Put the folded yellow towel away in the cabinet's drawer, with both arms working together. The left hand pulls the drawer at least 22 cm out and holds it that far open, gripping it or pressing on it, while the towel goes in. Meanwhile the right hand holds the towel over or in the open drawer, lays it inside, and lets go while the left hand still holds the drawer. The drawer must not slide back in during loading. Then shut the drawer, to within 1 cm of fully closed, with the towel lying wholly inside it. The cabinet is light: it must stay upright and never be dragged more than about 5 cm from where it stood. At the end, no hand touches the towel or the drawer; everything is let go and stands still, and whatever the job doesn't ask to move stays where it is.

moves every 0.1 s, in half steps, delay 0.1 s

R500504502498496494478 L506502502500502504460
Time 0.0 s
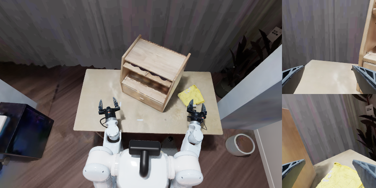C563 R605764367525503597591532476082e558763230 L440759370475509596597504525083e451761229

R502506504497490488478 L512506501500504508460
R504514506495482478488 L522512503501508516467
R508520506493478470500 L526516505503510520486
R510524506490474464500 L534522506503514524495
R510526508488472463500 L540526506501516530500
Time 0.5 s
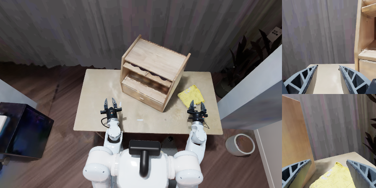C563 R605767368511503599598515489061e567761230 L444761371480504598597516520037e447761229

R512528507488470461500 L546528506501516532500
R512526509488470461500 L546526508501516532500
R514528509488470461500 L547526510503516532500
R510526510490470462500 L547524510503516532500
R508526510490470462500 L546526508503518532500
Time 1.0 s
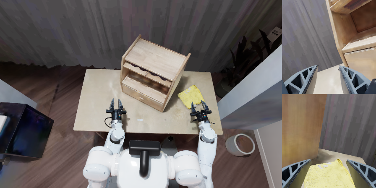C563 R607773370486513598597480516061e586754232 L456767373494497600590543507037e439761232

R509526512490470460500 L544524508504518534500
R511524512490470460500 L544526508504516534500
R511524512488470463500 L546524508503516532500
R511524512488470463500 L546524508503516532500
R511522512490470460500 L545524510504516534500
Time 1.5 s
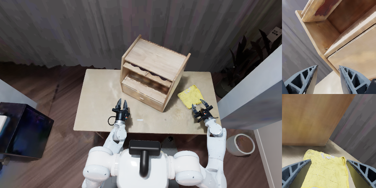C563 R608779373467530590576452544061e600746240 L467773374510494599573568496037e432761238

R510524510490470460500 L545526510504518534500
R508524510490470462500 L544526508503518532500
R509524512490470462500 L544526508503516532500
R511522512490470460500 L546524508502516534500
R511520512490470460500 L544524508502516534500
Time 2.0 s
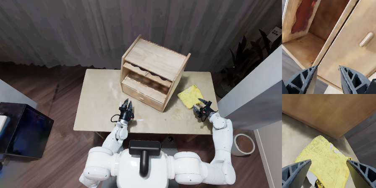C563 R611787375459553574536435567061e610738252 L480780376528498596545589489037e427762246

R511520512490468462500 L544522508503518532500
R511520514490468462500 L544526508503518532500
R511520514490470462500 L545524510504516534500
R509518514492472462500 L540522508503514530500
R509518514492470462500 L536518508503514528500
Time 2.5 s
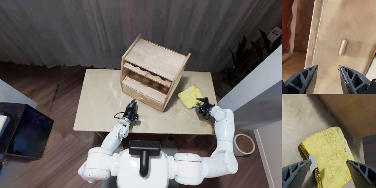C563 R613793377461572558496436577061e612734263 L490785378541504591518597487037e424762254

R509516512490472466500 L530518507503512524500
R507516512493476470500 L526514507503510520500
R502514510495480476500 L522514505503508516500
R500512508495484480500 L518510505503506514500
R500506506497490486500 L512508503500504510500
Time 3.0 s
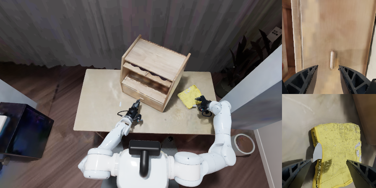C563 R616797379472585545463447576061e611732271 L498789379548510587499599489037e423762260

R498504504498492492500 L508504502500504508500
R498504502498496496500
R498502502
hold
hold
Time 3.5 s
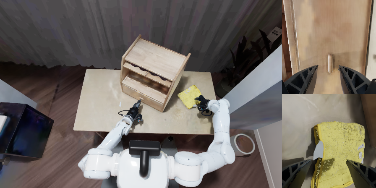C563 R616798379475587543457450575061e611732273 L499790379549512586494599490037e423762262

R490518502500506500500 L507506514
R486532505500510500500 L511510524
R480536503500508502500 L513508525
R486528503500506502500 L511506520
R490520500500504500500 L509504514
R494518500 L506502508
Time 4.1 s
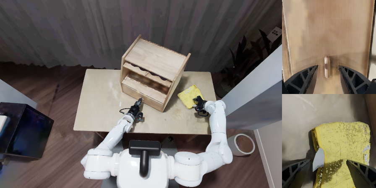C563 R614804380478587545462450578061e609735273 L501792384549512586493599489037e426763265

R494516502 L504500506
R494518502 L504498504
R496514504 L504498504
R496514504 L506498506
R498512504 L506498508
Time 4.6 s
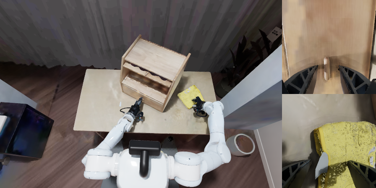C563 R613808381479587545462450578061e608737274 L502793386549512586493599489037e427763267

R498508502 L504498504
R498504500
hold
hold
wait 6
R498504500500500500460 L502498500500502498464
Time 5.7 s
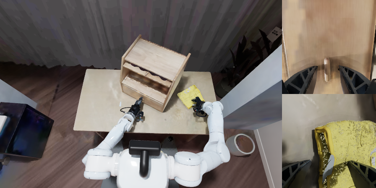C563 R613809381478587545462450578061e607737275 L502792386549512586494599490037e427763267

R498510500500500500460 L502498500500502498464
R500512500500500500460 L500500500500500500478
R502514498498500500464 L498504500498500500492
R502514496498500500472 L492504490498500500492
R500516494498500500477 L487504479500500500492
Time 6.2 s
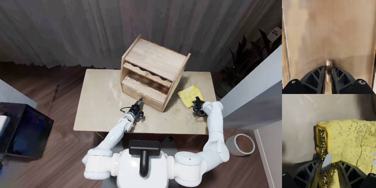C563 R613809382478586546462449577024e607737275 L503792386550511586494599490010e427763266

R496496494498500500477 L478504463
R492478496498498502477 L472504451
R484444503502494504490 L463504438
R484414511506494504480 L459504428
R479390517510492506481 L454504422
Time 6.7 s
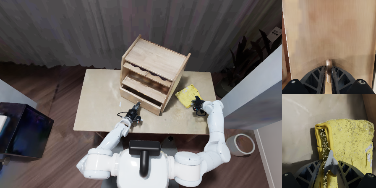C563 R609803382474585546462448576020e608736274 L496792375550511586494599491010e420760258

R477382517510492508481 L454502422
R474380507510490508482 L452502422
R474376499510490506490 L452502422
R471382481508490504490 L452504422
R468388467508488504490 L452504422
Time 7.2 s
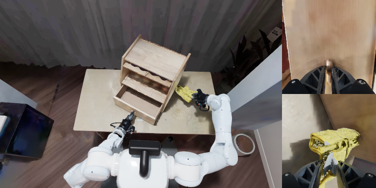C563 R601774384464579549460439569019e613729271 L485792355551511586495599491010e408751244

R466392460506486504490 L457504428
R468394459506488504490 L459502434
R470400461506490504489 L463502442
R472410463504490502490 L468504449
R479428471504490502490 L474502461
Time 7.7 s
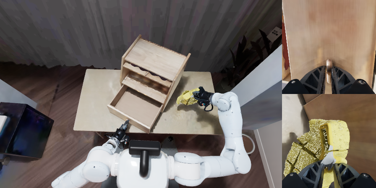C563 R591748374454574549457433561012e620717263 L476792338551511586495599491010e400739235

R483440477504492502490 L478502467
R489460482 L483502477
R493472488502498500490 L487502483
R498486494 L492502492
R500494498 L494502498
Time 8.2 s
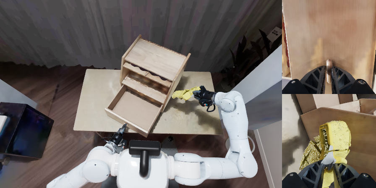C563 R588737370450572548455431557011e622711259 L472792332551511586495599491010e398734232

L496502500
L496502500
L496502500
L496502500
L496502500
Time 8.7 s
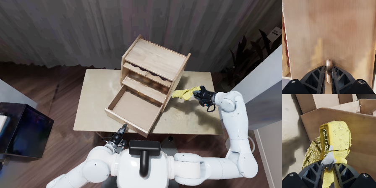C563 R588737369450572548455431557011e622711259 L472792332551511586495599491010e397734232

L496502500
L496502500
L496502500
R487498489500496500490 L496502500
R475496477498494500490 L496502500
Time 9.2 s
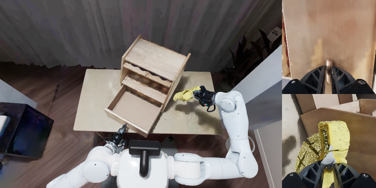C563 R587736369450572548455431556011e622711259 L472792332551511586495599491010e397734232

R454494460496490500490 L496502500
R437492447496486502490 L496502500
R421488436496482502490 L496502500
R415488428494482502490e497510478 L496502500
R410486426494480504490e499500480 L496502500
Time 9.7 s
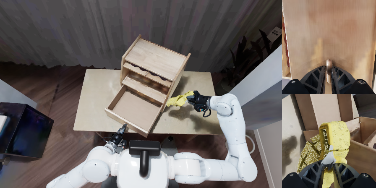C563 R570733355443573538449432553011e621713255 L472792332551511586495599491010e397734232

R414490426494480502490 L496502500
R411490428494480502490 L496502500
R407488430496482502490 L496502500
R400494461498486500490e512438507 L496502500
R391500489500490500490e519370525 L496502500
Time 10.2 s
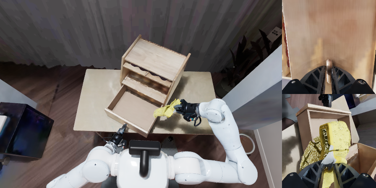C563 R549730340437573527443433548011e621709254 L472792332551511586495599491010e397734232

R397516515500496496490 L496502500
R399522531 L496502500
R406528536500500492490e440312597 L496502500
R406526540502502492490 L496502500
R400522543 L496502500
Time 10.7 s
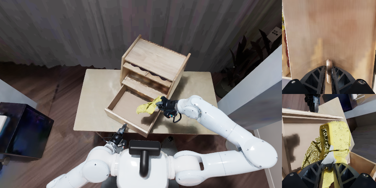C563 R522731347437572528443432546011e616668270 L472792332551511586495599491010e397734232

R398518545502500496490 L496502500
R398516547504500496490 L496502500
R396512547504500498490 L496502500
R394512547504502500490 L496502500
R394512549504502500490 L496502500
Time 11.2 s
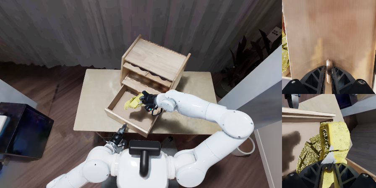C563 R496735358439573531442432545011e594654295 L472792332551511586495599491010e397734232

R396518547504500498490 L496502500
R398524551504502498490 L496502500
R412550548 L496502500
R426572546500500498490 L496502500
R442592541 L496502500
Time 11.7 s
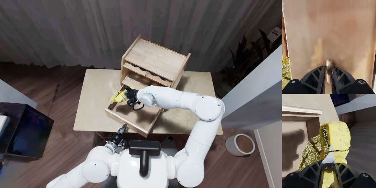C563 R472743370441573534441432544011e571657312 L472792332551511586495599491010e397734232

R448596540498498498490 L496502500
R461604532496498496490 L496502500
R469610525496500494490 L496502500
R504596500496500492490 L496502500
R537584474494500490490 L496502500
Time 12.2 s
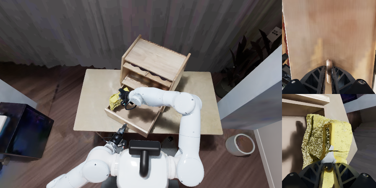C563 R461767377443576531438436545011e556672323 L472792332551511586495599491010e397734232

R562570461492500490490 L496502500
R570560457492500490490 L496502500
R572556455494502490490 L496502500
R572558453493502488490 L496502500
R572560453491500488490e512496497 L496502500
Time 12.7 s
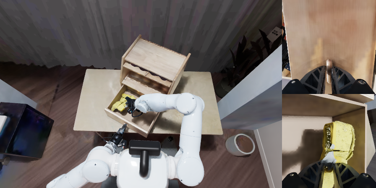C563 R477785366451583526433445549011e560676323 L472792332551511586495599491010e397734232

R566558457494500490490e508498498 L496502500
R560552463496500490490 L496502500
R552546466496500492490 L496502500
R545538472496502494490 L496502500
R537532476496502496490 L496502500
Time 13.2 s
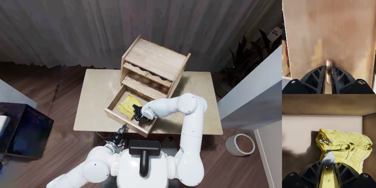C563 R489796357456587522429452551011e562676323 L472792332551511586495599491010e397734232

R525522485e494498500 L496502500
R520516491498500498490e488494501 L496502500
R514510493 L496502500
R508504498 L496502500
R506502500 L496502500
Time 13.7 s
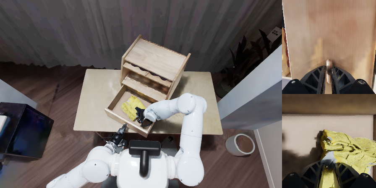C563 R493800354457588521429453553011e562676324 L472792332551511586495599491010e397734232

R504502500 L496502500
R504502500 L496502500
L496502500
L496502500
L496502500
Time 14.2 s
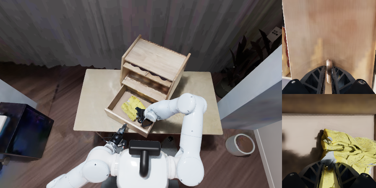C563 R494800354458588520429454553011e562676323 L472792332551511586495599491010e397734232

L496502500
R500500500500500500540 L496502500
R500500500500500500540 L496502500
R500500500500500500535 L496502500
R500500500500500500515 L496502500
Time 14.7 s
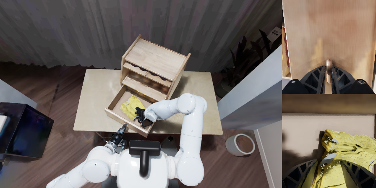C563 R494800354458588520429454553045e562676323 L472792332551511586495599491010e397734232

L496502500
L496502500
L496502500
L496502500
R500482500502500502500 L496502500
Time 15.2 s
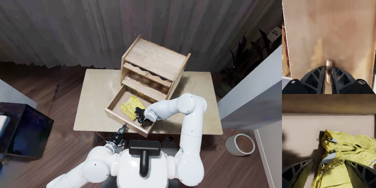C563 R494800354458588520429454553054e562676323 L472792332551511586495599491010e397734232

R500464500502500504500 L496502500
R500434504504500508500 L496502500
R498410506507500512500 L496502500
R498390506509500516500 L496502500
R498382506511498518500 L496502500
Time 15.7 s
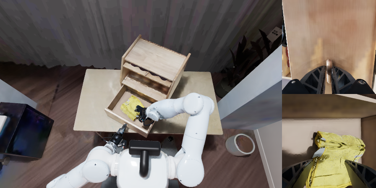C563 R495784353452585523432447551055e569666318 L472792332551511586495599491010e397734232

R498388506511498516500 L496502500
R500396506509500514500 L496502500
R500416504509500512500 L496502500
R500430504506500510500e540480464 L496502500
R500452502504500506500e531490475 L496502500
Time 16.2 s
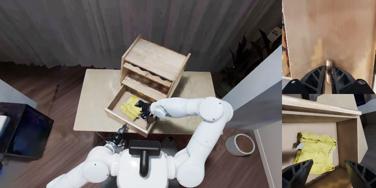C563 R495761354443577527437437546055e579655308 L472792332551511586495599491010e397734232

R498464504504500506500 L496502500
R498482502 L496502500
R498492502 L496502500
L496502500
L496502500
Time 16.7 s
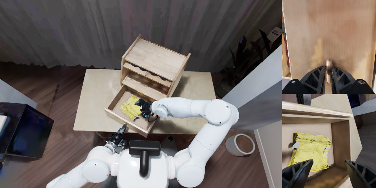C563 R495757354441576529439435545055e583654304 L472792332551511586495599490010e398735233

L496502500
L496502500
L496502500
L496502500
R504498498 L505502514498498500528
R506498496 L511502528498498500528
R510496492498498500500 L528498553500500500520
R512496489 L541492572
R515496487496500498500 L550490588
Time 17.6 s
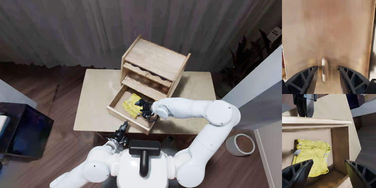C563 R495756353440575528439435545055e584653303 L475794339550514586493599488036e401739235

R517496483 L555490596
R519492483496498500500 L559490599
R521492481 L559490599
R525492479496498498500 L557490597
R525490475494496498500 L557492597
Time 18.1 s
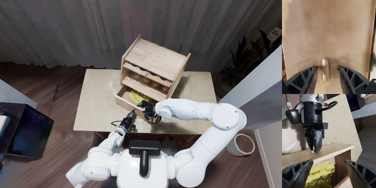C563 R499754349440576525438436546055e588652299 L489793363550513586494599488036e412755248

R525488477 L552492588
R525488479496498500500 L546492578
R525490477496496500500 L537494562
R525490481496496500500 L530496551
R521492479 L522496535
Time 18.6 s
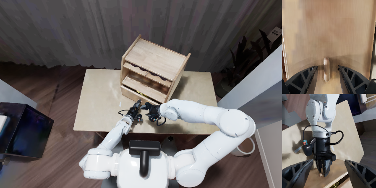C563 R505751343439577520436438545055e593650292 L500793382550513586494599489036e424762263

R519492483496498500500 L517496523
R519494481 L513496515
R519494487 L511496512
R515494485498498498500 L498488496
R513494487 L489478484
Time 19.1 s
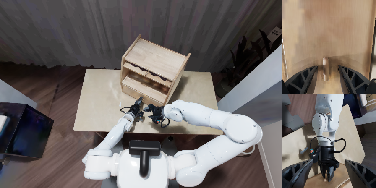C563 R509748338438577517436438546055e598650286 L502793386550513586494599489036e426763267

R512496489496500500500 L473458469
R512498489e515508487 L462452460
R510498492498500500500 L462446460
R508498492 L464446460
R508500494 L472456465
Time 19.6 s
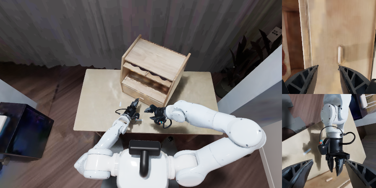C563 R511747336438577515436439546055e600650282 L494783379550513586494599489036e417759260

R506500496498498498500 L479464471
R504502498 L491480484
L498492494
hold
hold
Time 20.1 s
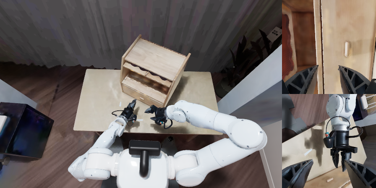C563 R512747335438577514435439546055e601650281 L490778374550512586494599489036e412755255

hold
hold
hold
hold
hold
